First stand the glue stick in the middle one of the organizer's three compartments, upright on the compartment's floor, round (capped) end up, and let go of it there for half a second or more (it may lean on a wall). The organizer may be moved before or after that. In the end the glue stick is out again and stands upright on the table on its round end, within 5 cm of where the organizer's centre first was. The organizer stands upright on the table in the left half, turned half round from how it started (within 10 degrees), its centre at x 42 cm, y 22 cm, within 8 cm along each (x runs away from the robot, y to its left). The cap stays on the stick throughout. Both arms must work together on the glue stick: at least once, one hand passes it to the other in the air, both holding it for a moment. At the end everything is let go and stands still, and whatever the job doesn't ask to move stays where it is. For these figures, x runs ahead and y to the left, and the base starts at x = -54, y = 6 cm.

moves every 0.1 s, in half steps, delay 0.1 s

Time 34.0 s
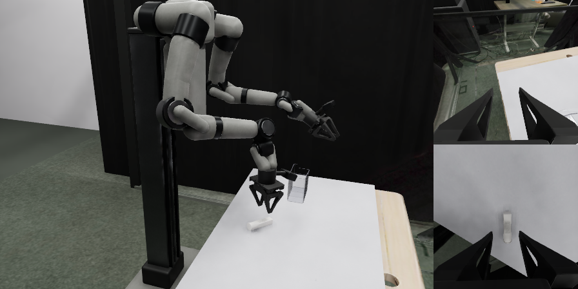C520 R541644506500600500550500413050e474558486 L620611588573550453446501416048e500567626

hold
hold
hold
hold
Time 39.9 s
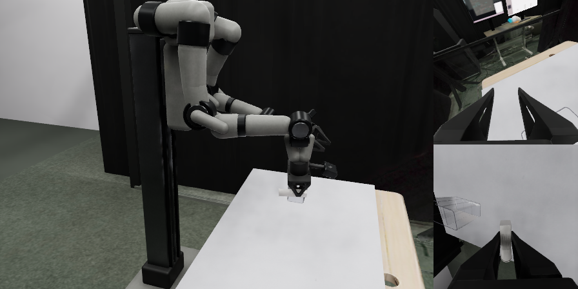C520 R568631508512595529485531406020e491564505 L602611559577529444437526427045e490569622

R533476506510520499500 L463506457503506489500
R536476507512524498500 L461502452503506484500
R532478502510520499500 L464504453502506487500
R532476508512520498500 L464506455502506487500
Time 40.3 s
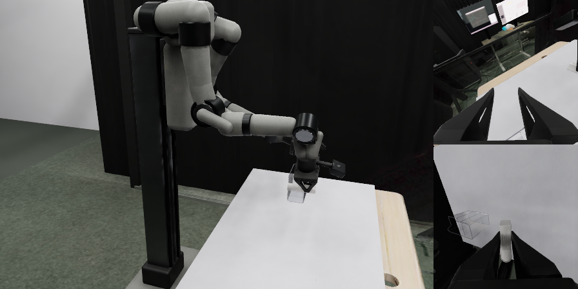C520 R575627508518593533470537412020e497563510 L594611548577523440436533431045e488570619

R535476505513526500500 L463502451503508484500
R531478505510522499500 L465502450502508487500
R533476512512520498500 L469498455502506487500
R533476504510522499500 L469498455503506484500e485506467
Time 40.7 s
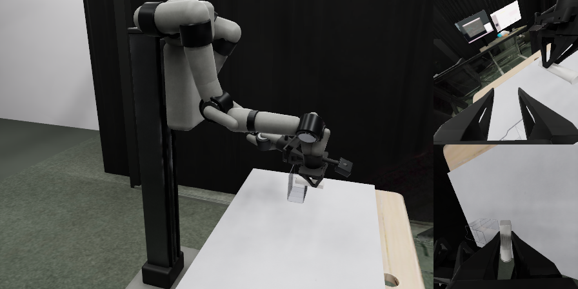C520 R581623509523590537457544421020e502561517 L587613539575517437436541435045e487571616

R533478504508520499500 L469496451501506485500e481506462
R520486504504510499500 L481500475500502494500
R516488499504510499500 L482504483501502496500
R515490495504514501500 L481502479502502493500
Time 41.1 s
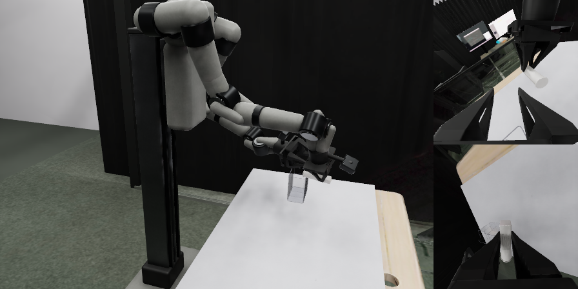C520 R586619511528587540449549429020e508558522 L583612531574511434438548438045e486572610

R518488496504514501500e526478529 L477502476500504494500e481502473
R519488500504510499500e525478525 L485496480e477504469
R516488503506508498500 L487502487501500497500
R513486500504508499500 L489506491
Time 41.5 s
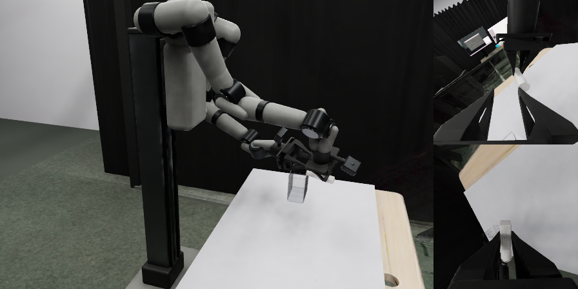C520 R589618511531586540443550435020e512555526 L580611526573508433439550439045e484573606

R510490497502508499500 L487506492501502497500
R508494498502508499500 L489502491e484500476
R508494493500508500500 L487500487501502496500e480500471
R504496492e514484512 L492502494
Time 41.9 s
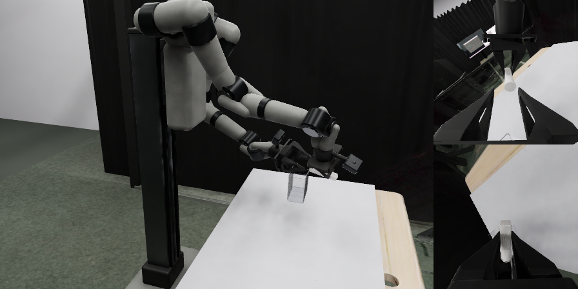C520 R591616512534585542441553439020e514553528 L578612524573507431439553441045e483573604

R503496495e511486509 L499506503
R504494499 L497506505
R501496496 L497506505
R498498494 L499504504
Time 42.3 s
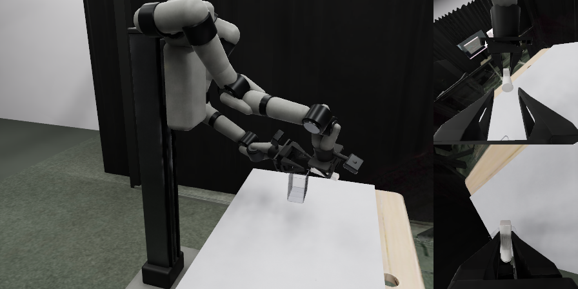C520 R592616511534585540440552440020e515551530 L577612523573506431439553441045e481573602

R499498496 L499504504
L497504503
hold
hold
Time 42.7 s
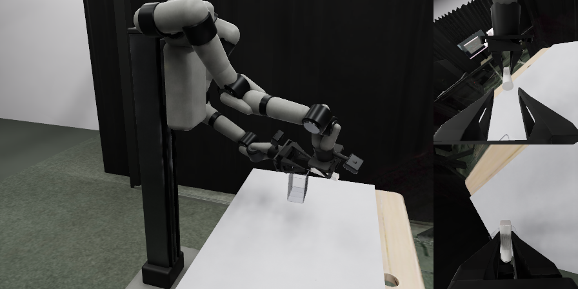C520 R591616511534585540440552440020e515551530 L577612524573507432439553441045e481573602

hold
hold
L506502494
L511506490
Re501498497 L510502492e513500494
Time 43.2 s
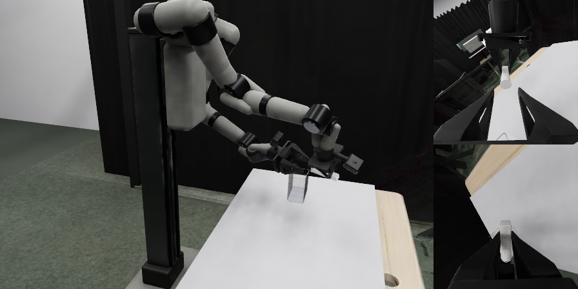C520 R591616511534585540440552440020e515551530 L577614523572508431439553441045e481573602

L520492491e515500487
L523494486
Re501496497 L518494490e522500495
L518490490
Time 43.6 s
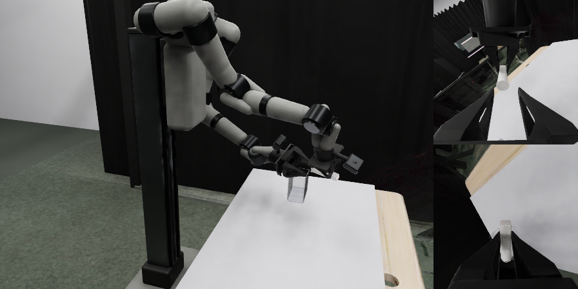C520 R591616511534585540440552440020e515551530 L579616521572508431438553442045e484573599

L515494489
L509496489
Re501498497 L506492492e513498500
L511488490
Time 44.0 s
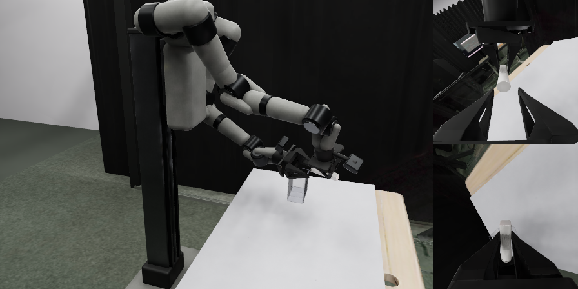C520 R591616511534585540440552440020e515551530 L581616521572508431439553442045e487573599

L512490486
L515494487
L511490490
L510488492
